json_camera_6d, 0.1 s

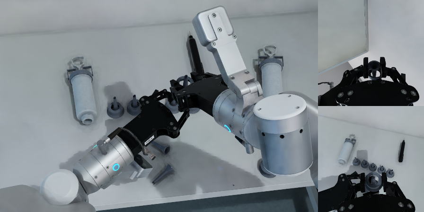R 47 -39 733, -39 -30 87, 89 -37 27, 31. L 41 -14 763, 73 -60 32, -67 -59 44, 20. Camera 802, 0 -59 -81
{"right": {"position": [0.047, -0.039, 0.733], "rotation": [-0.242, -0.881, -0.407, 0.890, -0.369, 0.270], "gripper": 0.031}, "left": {"position": [0.041, -0.014, 0.763], "rotation": [0.070, 0.537, 0.840, -0.675, -0.595, 0.436], "gripper": 0.020}}

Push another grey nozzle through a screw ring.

{"right": {"position": [0.046, -0.037, 0.733], "rotation": [-0.242, -0.881, -0.406, 0.888, -0.370, 0.273], "gripper": 0.019}, "left": {"position": [0.039, -0.016, 0.762], "rotation": [0.070, 0.535, 0.842, -0.677, -0.594, 0.434], "gripper": 0.000}}
